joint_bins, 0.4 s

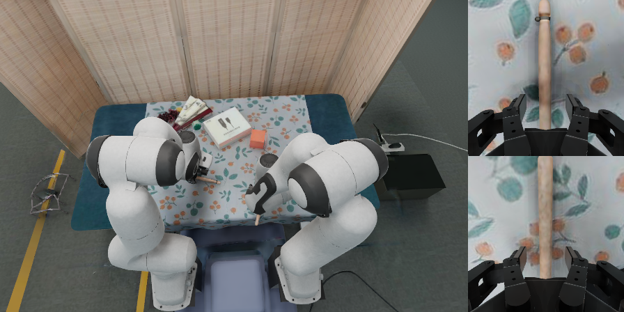R joints 25 1 -2 -172 1 169 -3, 270 -135 31, -5 -2 -100, -33 -94 4, 50. L joints -7 12 -4 -154 4 166 48, 400 170 29, 0 0 -100, -95 30 0, 50. Camera -166 21 1175, 50 -3 -86, -5 -100 0

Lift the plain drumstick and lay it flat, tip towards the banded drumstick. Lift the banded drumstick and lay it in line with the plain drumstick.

128 134 128 129 128 133 128 29 131 132 126 129 125 130 131 29
